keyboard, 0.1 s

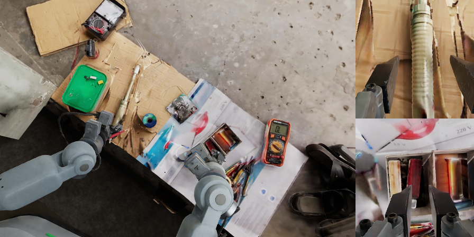R 112 1035 82, 9 90 43, 74 -35 57, 18. L -236 1140 220, 18 81 56, 95 0 -30, 49. Camera 1198, 0 98 19, 100 0 0

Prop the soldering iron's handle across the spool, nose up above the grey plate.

R> x1 L> f4 w3 x1
